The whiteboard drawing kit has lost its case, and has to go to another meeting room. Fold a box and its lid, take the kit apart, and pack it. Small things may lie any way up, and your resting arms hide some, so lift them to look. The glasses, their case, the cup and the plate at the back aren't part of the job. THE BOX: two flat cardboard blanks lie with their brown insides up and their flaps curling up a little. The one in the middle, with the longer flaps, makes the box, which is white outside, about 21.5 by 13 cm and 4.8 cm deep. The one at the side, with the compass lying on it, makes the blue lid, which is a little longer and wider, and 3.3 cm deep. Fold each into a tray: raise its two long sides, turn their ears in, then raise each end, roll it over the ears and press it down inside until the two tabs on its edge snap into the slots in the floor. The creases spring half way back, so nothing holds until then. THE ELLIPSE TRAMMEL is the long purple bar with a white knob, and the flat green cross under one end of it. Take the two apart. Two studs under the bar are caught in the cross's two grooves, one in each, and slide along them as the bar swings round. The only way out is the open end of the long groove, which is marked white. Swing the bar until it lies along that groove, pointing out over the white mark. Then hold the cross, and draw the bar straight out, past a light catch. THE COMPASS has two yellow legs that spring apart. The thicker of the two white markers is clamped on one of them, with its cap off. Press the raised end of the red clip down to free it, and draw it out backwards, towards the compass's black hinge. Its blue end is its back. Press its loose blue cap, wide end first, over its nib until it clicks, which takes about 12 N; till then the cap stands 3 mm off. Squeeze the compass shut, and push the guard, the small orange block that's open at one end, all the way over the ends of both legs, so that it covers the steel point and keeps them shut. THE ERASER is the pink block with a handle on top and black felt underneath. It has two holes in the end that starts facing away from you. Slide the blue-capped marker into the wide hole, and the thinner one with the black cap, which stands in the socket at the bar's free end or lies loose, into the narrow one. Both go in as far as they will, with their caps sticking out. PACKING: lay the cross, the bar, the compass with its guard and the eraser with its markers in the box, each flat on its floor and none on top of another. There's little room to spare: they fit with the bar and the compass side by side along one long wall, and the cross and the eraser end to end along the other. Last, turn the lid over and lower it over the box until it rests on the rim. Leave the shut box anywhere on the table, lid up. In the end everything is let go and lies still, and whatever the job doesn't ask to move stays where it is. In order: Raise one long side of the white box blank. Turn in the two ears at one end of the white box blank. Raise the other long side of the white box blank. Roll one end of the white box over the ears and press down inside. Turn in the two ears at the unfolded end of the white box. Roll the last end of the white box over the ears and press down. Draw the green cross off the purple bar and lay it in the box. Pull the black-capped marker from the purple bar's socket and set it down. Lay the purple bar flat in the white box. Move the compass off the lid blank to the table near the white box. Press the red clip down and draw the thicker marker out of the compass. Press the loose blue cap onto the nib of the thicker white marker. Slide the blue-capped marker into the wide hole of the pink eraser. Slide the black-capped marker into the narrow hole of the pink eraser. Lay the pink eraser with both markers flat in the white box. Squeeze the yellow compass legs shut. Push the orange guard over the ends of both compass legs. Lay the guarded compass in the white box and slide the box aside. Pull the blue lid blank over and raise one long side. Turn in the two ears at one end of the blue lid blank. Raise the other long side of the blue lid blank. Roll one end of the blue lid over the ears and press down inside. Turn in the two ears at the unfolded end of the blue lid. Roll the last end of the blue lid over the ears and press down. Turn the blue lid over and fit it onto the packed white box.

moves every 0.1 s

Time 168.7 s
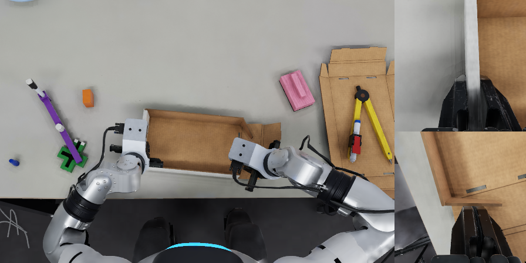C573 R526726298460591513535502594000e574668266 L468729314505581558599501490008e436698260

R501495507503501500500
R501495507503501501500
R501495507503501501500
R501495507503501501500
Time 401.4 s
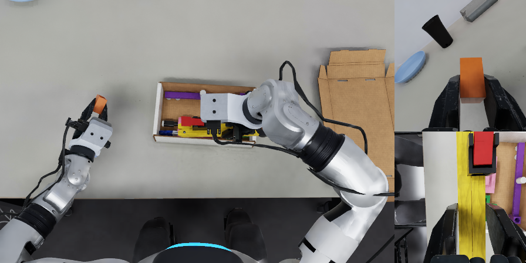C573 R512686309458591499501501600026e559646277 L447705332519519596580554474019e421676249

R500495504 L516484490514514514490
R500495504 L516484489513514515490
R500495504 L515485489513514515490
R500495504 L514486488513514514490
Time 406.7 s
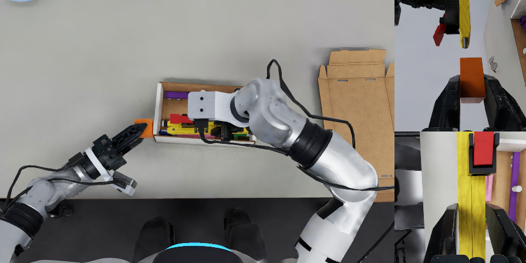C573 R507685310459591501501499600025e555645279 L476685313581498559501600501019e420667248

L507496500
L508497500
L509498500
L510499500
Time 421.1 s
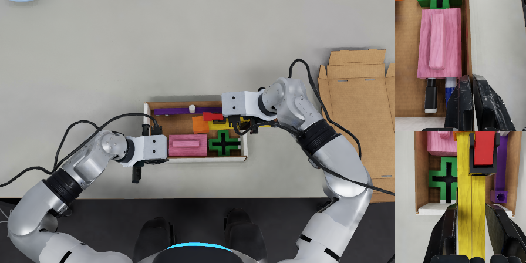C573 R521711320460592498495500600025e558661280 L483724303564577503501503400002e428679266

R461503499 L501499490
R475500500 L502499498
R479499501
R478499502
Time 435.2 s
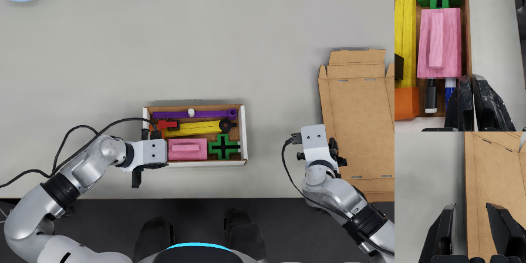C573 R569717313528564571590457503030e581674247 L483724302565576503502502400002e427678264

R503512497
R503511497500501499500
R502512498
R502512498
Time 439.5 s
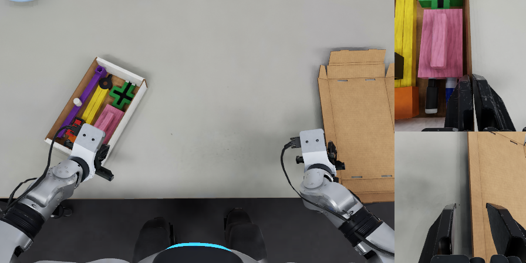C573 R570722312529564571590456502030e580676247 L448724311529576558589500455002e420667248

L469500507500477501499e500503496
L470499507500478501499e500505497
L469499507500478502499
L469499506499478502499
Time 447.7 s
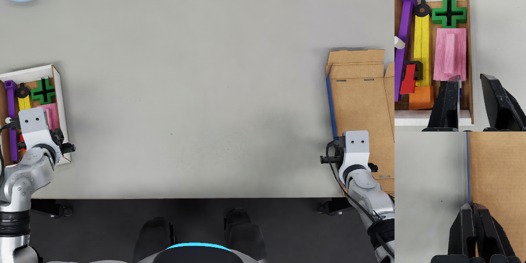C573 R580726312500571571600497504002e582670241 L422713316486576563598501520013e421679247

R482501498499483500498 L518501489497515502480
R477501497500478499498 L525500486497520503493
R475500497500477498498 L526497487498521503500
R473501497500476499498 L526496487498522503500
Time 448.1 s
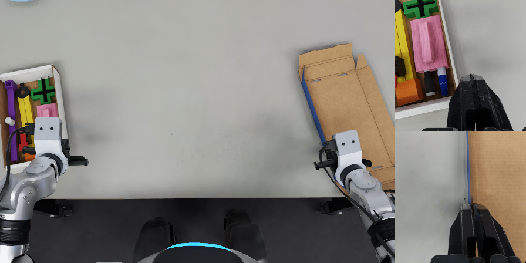C573 R573726311483571568596497527002e582670241 L429714311499579561600504497000e420678244

R472501497500475499499 L525497486498522503500e499497494
R474501497500476499499 L525497486498522503500e499496494
R474502497500476498499 L524498486498521503500
R474502496500476498499 L524499485497521503500
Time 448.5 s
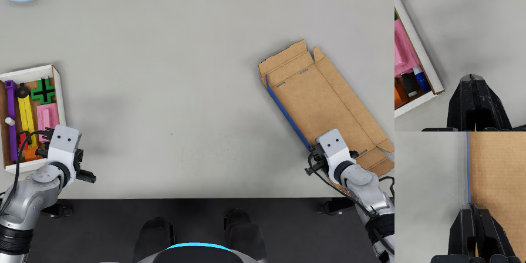C573 R563726311464571560584497554002e582671243 L438713305513581557596506471000e420676242

R474502496500476499499 L524499485497521503500
R475502495500476499499 L524499485497522503500
R475502495500476499499 L525500485497522503500
R475502496501476499499 L525499486498521502500
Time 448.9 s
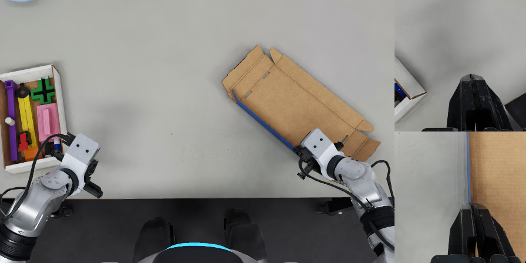C573 R556726310450571549568497573002e581673246 L445713300523584550586506450000e419673241

R475502496500476499498 L525500485498521502500
R475502496500477499499 L525501484497521502500
R475502495500477498499 L525501485497522503500
R475502495501476498499 L525502484496522502500
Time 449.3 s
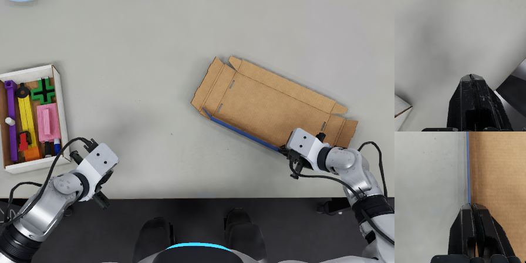C573 R546726309437571532542496591002e579676252 L455712295533586539567507426000e419668242

R475502494500476499499 L525503483496521502500
R475502494500476499499 L525503483496521502500
R475502495500476499499 L525504482496521502500
R476502495500476498499 L525505481495521501500
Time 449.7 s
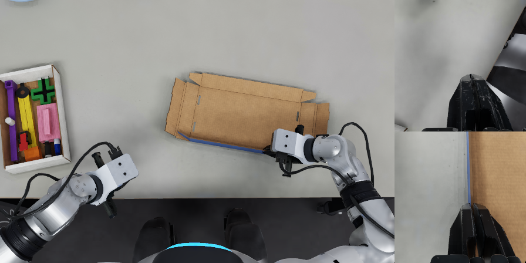C573 R537726308430571513514496599002e575679259 L464711290539588528545508411000e420663246

R476502495500476498499 L525506479494521501500e502498515
R476502494500476498499 L524509477492520502500e501512520
R477502494500476499499 L522512474491519503500
R481502495500479499498 L513522478491514503500
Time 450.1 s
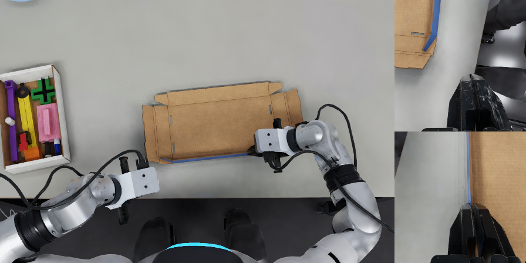C573 R528726307429571493486496599002e570682266 L473712284544589514520506402000e421666253

R485502496501484499498 L506527485493509503500
R488502496501487498499 L503526492496505502500
R490502497500489498499 L503520495498504502500
R492502497500491498499 L502515496499503501500
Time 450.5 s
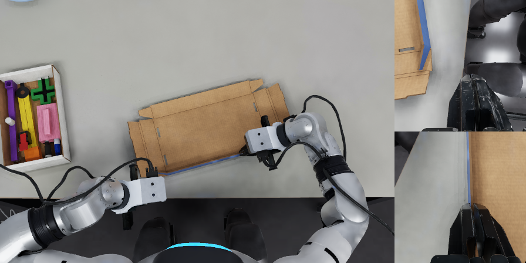C573 R525726306431570484473495596002e565683270 L475719281543590507513502401000e422671255

R492502497500491498499 L502509497
R490502497500490498499 L501505498
R490502497500489498499 L501502499
R491502497500490499499 L501502499
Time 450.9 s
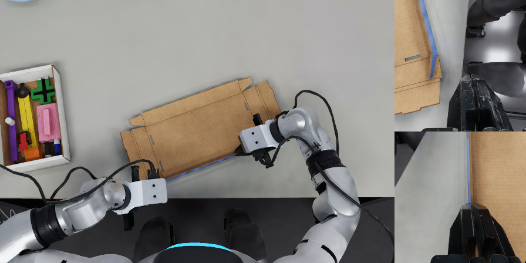C573 R522726306433571477464496593002e562683273 L475721281543590507512502401000e422672256

R491502497500490499499 L500502499
R491502497500491499499e489494510 L500502499e500495502
R494502497500494498498e494494507 L501501499e500495502
R497502496500496498499 L501502497
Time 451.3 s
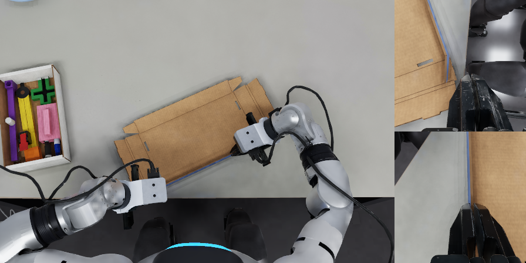C573 R520726306435571473457495590002e559682276 L475721282542590508511503401000e422671256

R498502497 L501502496
R499502497 L501502497
R499502498 L500502497
R499501498 L500502498
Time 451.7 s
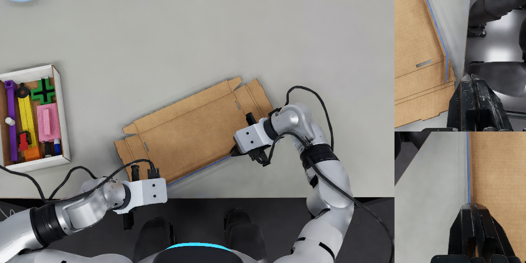C573 R520726306435571473457495590002e559682276 L475721281542590507511503401000e422671256

R499502498 L501502498
R499502498 L501502498
R499502498 L501502498
R498501498 L500502498
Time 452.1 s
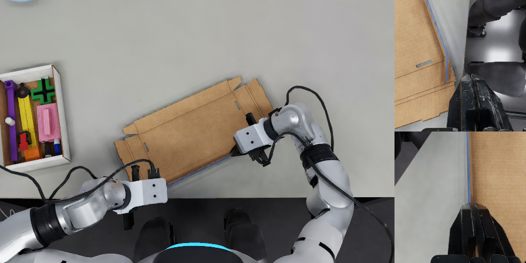C573 R520726306435571473457495590002e559682276 L475721281542590507511502401000e422671256

R498501498 L500501498
R499501498 L500501498
R499501498 L500501498
R499501498 L500501498
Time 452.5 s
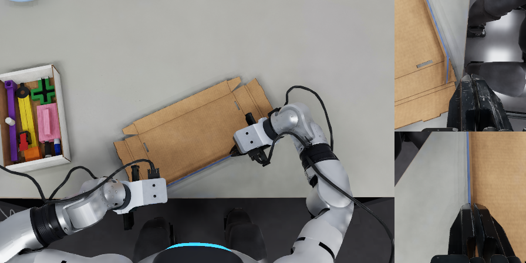C573 R520726306435571473457495590002e559682276 L475721281542590507511502401000e422671256

R499501498 L500501498
R499501498 L500501498
R500501498 L501501498
L501502498
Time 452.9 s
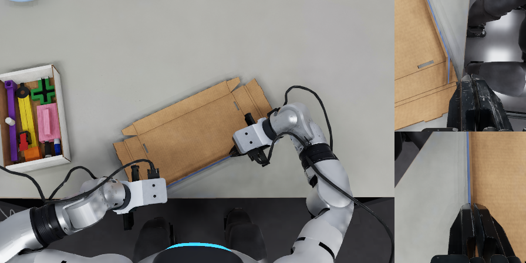C573 R519726306435571472456495590002e559682276 L475721281542590507511502401000e422670256

L501502498
L500501498
L500501498
hold
hold
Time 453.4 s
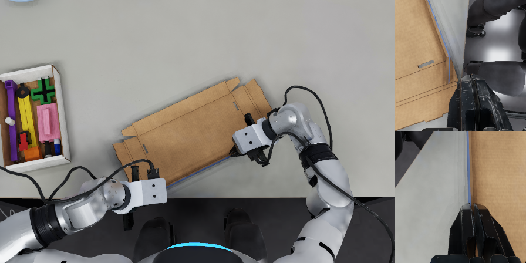C573 R519726306436571472456495590002e559681276 L475721281542590507511502401000e422671256

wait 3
L501509501
L501518504499501500500
L499522509
L497522512501501501500
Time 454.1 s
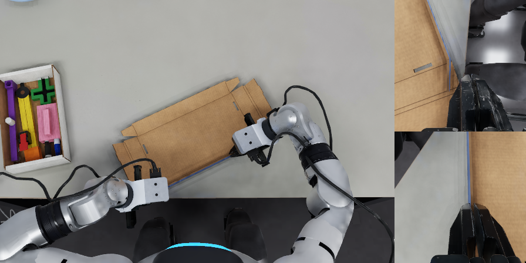C573 R519726306436571472456495589002e559681276 L476727282543590505511500401000e423674257

L495513516
L493506521
L496497523
L499492523501499500500
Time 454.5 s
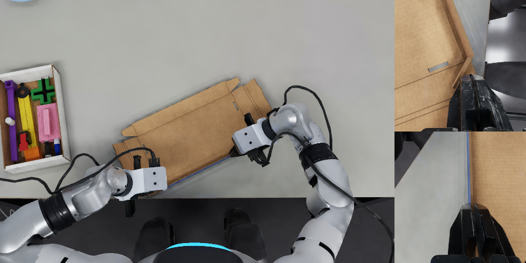C573 R519726306436571472456495589002e559681276 L475728289543590504510500401000e423675259

L494480516501495497540
L488471509501491495540
L480475513502494492530
L478485521503499491510
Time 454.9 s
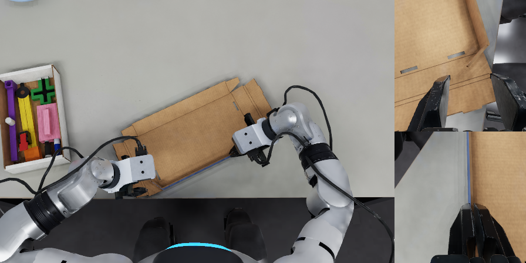C573 R519726306436571472456495589002e559681276 L469722292548588507518498402040e422671256

L476493525504502493500
L472495528505502494500
L469497527504503495500
L470498525504502495500
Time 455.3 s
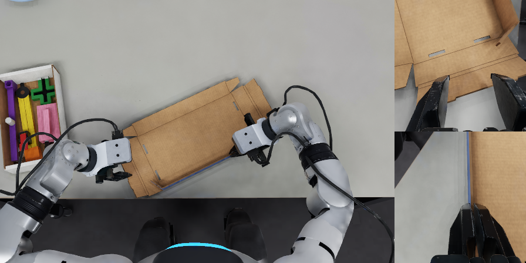C573 R519726306436571472456495589002e559681276 L461722301555583508516499401041e422672256

L470499525504502495494
L468501526503503494494
L471501524503502495500
L478513516502503496500
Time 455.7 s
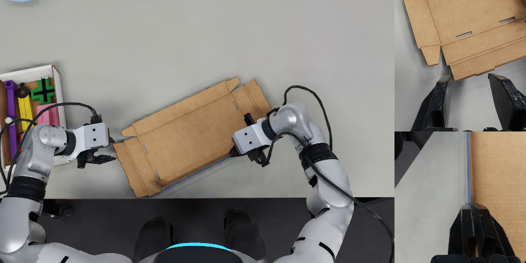C573 R519726306436571472456495589002e559681276 L452723310562578508512500401036e425678261

L486525510502505495500
L497525510503505496500
L501519510504503498500
L510508510504501500500
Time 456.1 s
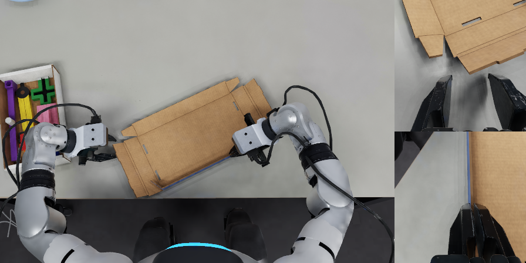C573 R519726306436571472455495589002e559681276 L452732312567574505507501400036e430684266

L516501512504500500500
L519493513505500501500
L520489513504500501500
L520485511503507502500
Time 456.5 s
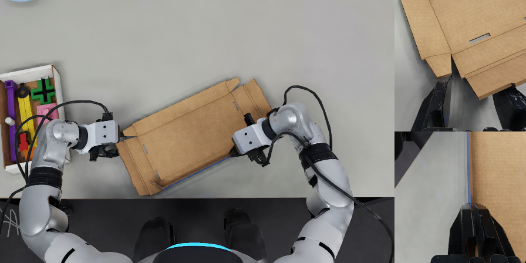C573 R519726306436571472455495589002e559681276 L458731315566575507506504400036e431684267

L519483510501513503500
L507491514502509509527e509487519
L497500517505503513527e506488514
L495503513504500509515
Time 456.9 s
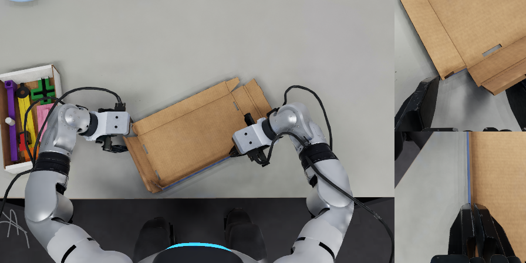C573 R519726306436572472455495589002e559681276 L461729320559581504496508400062e434681273

L497505508500504511507
L500504507498508514505
L501504505496512516500
L500505503494513517500
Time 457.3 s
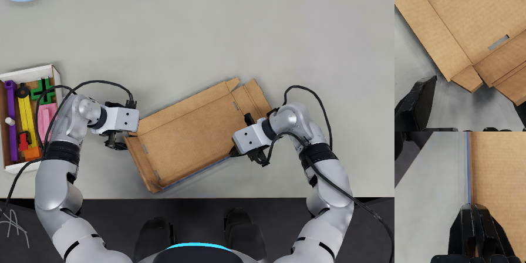C573 R519726306436572472455495589002e559681276 L461731321545589496484503401067e439680278

L499505502494514517500
L499505502494513517500
L498502502496508511500
L496500502499503506500
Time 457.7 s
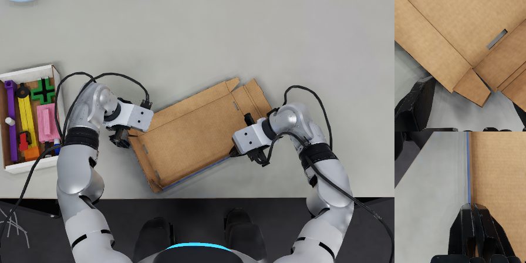C573 R519726306436572472455495589002e559681276 L462732322529594485471494404067e448678283

L499498499499500497505
L502498497499498492505
L504498497499498490500
L505498496498498489500
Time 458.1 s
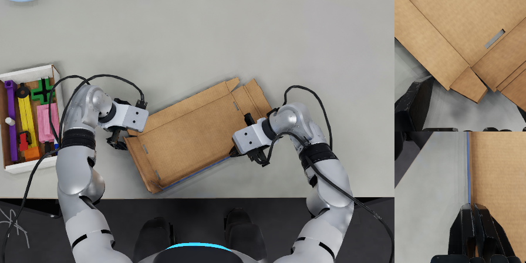C573 R519726306436572472455495589002e559681276 L462732321537592485473495404072e448679283

L506498494497498488500
L505498494498498489500
L504498497499499494500
L504498499
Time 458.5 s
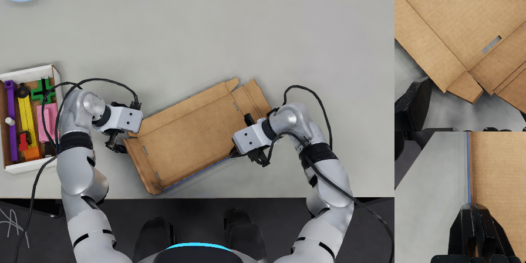C573 R519726305437572471455496589002e559681276 L462732319547587484476495403072e449680283

L503498499
L503498499
L503498500
L503498500e505498503
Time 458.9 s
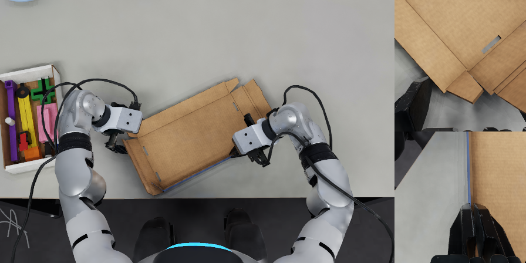C573 R519726305437572471454496589002e559681276 L462732319547587484476495403072e448680283

L503498500
L503498501e506498504
L503498501e507498504
L503498501
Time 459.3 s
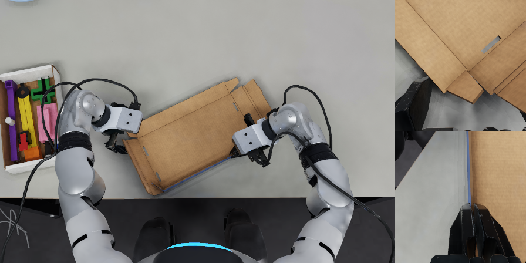C573 R519726305437572471454496589002e559681276 L462732319547587484477495403072e448680283

L503498501
L503498501
L503498501
L503496498502501499500
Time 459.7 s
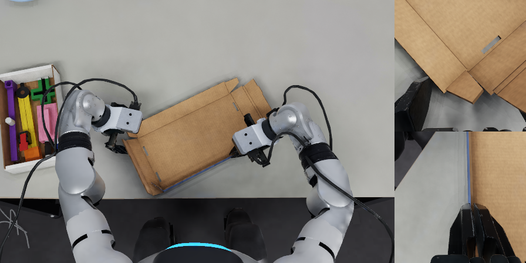C573 R520726305437572471454496589002e559681276 L462732319547587484477495403072e447680282

L504495494505501499500
L508493492506502499500
L513491492507502498500
R499501502 L514491492508503499500
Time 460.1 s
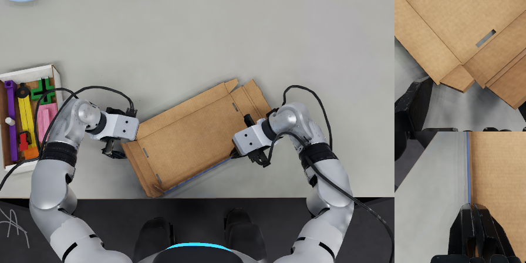C573 R520726305438572470453496588002e559681276 L461731316546588492479502402072e436678276

R499501502 L515492492508504500500
R498501503500503501499 L515493493507505500500
R498501503500503502499 L514494494506505501500
R498501503500503502499 L513494493506504502500
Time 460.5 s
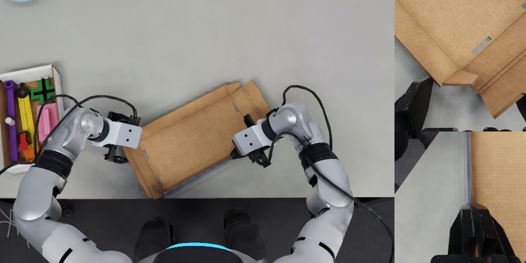C573 R520726305438572469452496588002e559681276 L462729314544590499477510403072e431675271

R498500503500503502499 L513495492506503503500
R497501503500503501499 L511496494504502502500
R497501503500503501499 L509497496
R498501503500503501499 L507498499
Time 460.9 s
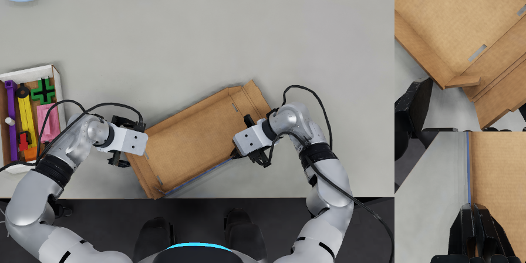C573 R520726305438572469452496588002e559681276 L464729312541591502476513404072e429673269

R498501503500503501499 L505498499
R498501503500503501499 L505498500
R498501503500503501499 L505498499
R498501503500503501499 L505498500
R498501503500503501499 L505498500
R498501503500503501499 L505498499
R498501503500503501499 L505498499
R498501503500503501499 L505498500
R497501503500503501499 L505498500
R498501503500503501499 L505498499
R498501503500503501499 L505498499
R498501503500503501499 L505498499
R498501503500503501499 L505498500
R498501503500503501499 L505498500
R498501503500503501499 L504498500
R498501503500503501499 L504498500
R497501503500503501499 L504498500
R498501503500503501499 L504498500
R498501503500503501499 L504498500
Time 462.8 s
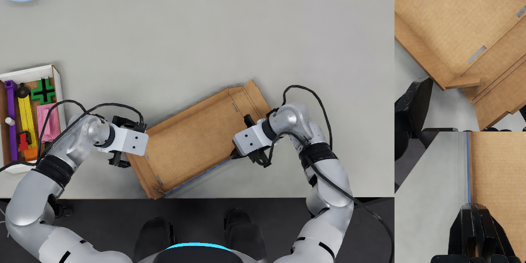C573 R520726305438572469452496588002e559681276 L464729312541591502476513404072e429673270

R498501503500503501499 L504498500
R497501503500503501499 L503498501
R498501503500503501499 L502498501
R498501503500503501499 L502498501
R498501503500503501499 L502499501
R498501503500503501499 L502498501
R498501503500503501499 L505498500499497506500
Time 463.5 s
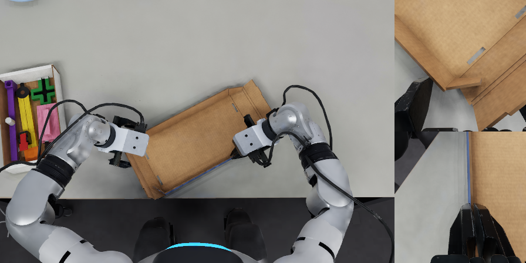C573 R520726305438572469452496588002e559681276 L465729312541591501475512404072e430673270

R498501503500503501499 L509497499498494514500
R498501503500503501499 L511497498496491518500
R498501503500503501499 L510498497495489519500
R497501503500503501499 L509498496491487513500
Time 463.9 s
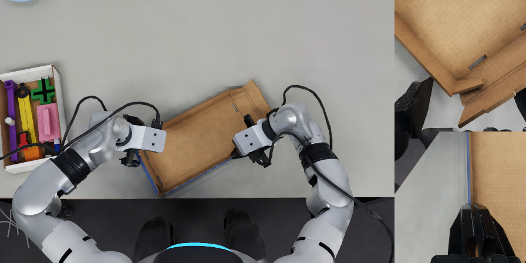C573 R520726305438572469452496588002e559681276 L468727312522598501484505401072e433671275

R497501503500503501499 L508498496487485508500
R498501503500503501499 L504497497482487503500
R497501503500503502499 L500495498479488501500
R497501503500503502499 L500495499480487499500
